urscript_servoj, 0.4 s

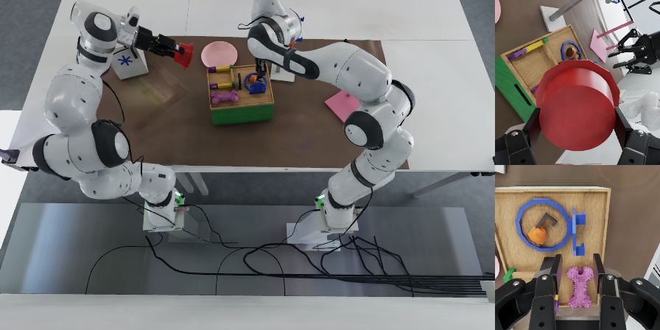R joints 21 4 19 -96 0 99 124, 441 -30 295, -3 2 -100, -99 -13 3, 36. L joints -11 -22 15 -125 -50 97 37, 456 280 378, 6 -82 -57, -38 -55 74, 75. Camera -310 20 1193, 36 -1 -93, 1 -100 1
servoj([0.3705, 0.0614, 0.3243, -1.6682, 0.0043, 1.7312, 2.1660]) # right
rq_move(152) # right
servoj([-0.1942, -0.3834, 0.2576, -2.1796, -0.8812, 1.6996, 0.6453]) # left
rq_move(38) # left

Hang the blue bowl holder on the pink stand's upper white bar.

servoj([0.3752, 0.0530, 0.3263, -1.7282, -0.0187, 1.7973, 2.1896]) # right
rq_move(150) # right
servoj([-0.1917, -0.4118, 0.3148, -2.2118, -0.9548, 1.6450, 0.7215]) # left
rq_move(155) # left
